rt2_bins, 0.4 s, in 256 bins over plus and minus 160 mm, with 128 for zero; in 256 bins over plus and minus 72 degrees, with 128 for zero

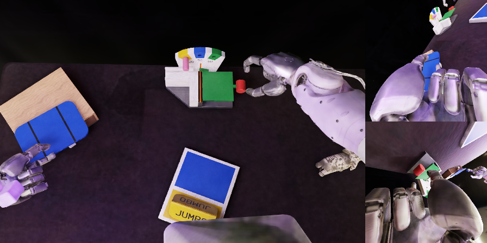R 617 -131 93, 2 47 -88, -100 3 -1, 50, tips -61 -64 200, -56 -121 199, -28 -77 100, -9 -79 93, 10 -87 83. L 414 385 134, 60 -78 -17, -23 3 -97, 36, tips -51 74 197, -50 120 198, -23 75 103, -3 77 97, 16 85 87. Camera 172 64 1050, 33 -1 -95, -2 -100 0

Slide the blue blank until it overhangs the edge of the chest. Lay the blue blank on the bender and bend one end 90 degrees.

0 128 128 128 128 128 128 112 128 128 128 128 128 128 128 128 128 128 128 128 128 128 128 128 136 91 128 113 180 180 130 131 127 130 124 127 128 128 128 128 128 128 128 128 128
